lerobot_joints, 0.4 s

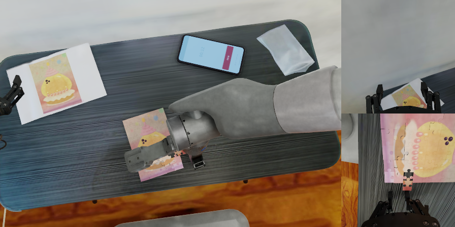R joints 103 15 -131 -104 65 47 23, 318 -44 12, 0 -3 -100, 97 24 0, 21. L joints 4 12 -30 -126 0 49 -48, 460 317 233, 93 -25 -28, -27 -96 -1, 70. Camera 144 27 964, 28 -3 -96, -12 -99 0
{"right_j1.pos": 103.3, "right_j2.pos": 14.7, "right_j3.pos": -131.0, "right_j4.pos": -104.4, "right_j5.pos": 65.5, "right_j6.pos": 47.1, "right_j7.pos": 22.9, "right_grip.pos": 30, "left_j1.pos": 4.0, "left_j2.pos": 11.6, "left_j3.pos": -29.6, "left_j4.pos": -125.6, "left_j5.pos": -0.1, "left_j6.pos": 48.6, "left_j7.pos": -48.2, "left_grip.pos": 100}

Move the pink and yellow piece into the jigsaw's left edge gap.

{"right_j1.pos": 101.9, "right_j2.pos": 13.5, "right_j3.pos": -129.2, "right_j4.pos": -103.4, "right_j5.pos": 65.7, "right_j6.pos": 48.8, "right_j7.pos": 22.7, "right_grip.pos": 32, "left_j1.pos": 4.0, "left_j2.pos": 11.6, "left_j3.pos": -29.6, "left_j4.pos": -125.6, "left_j5.pos": -0.1, "left_j6.pos": 48.6, "left_j7.pos": -48.2, "left_grip.pos": 100}
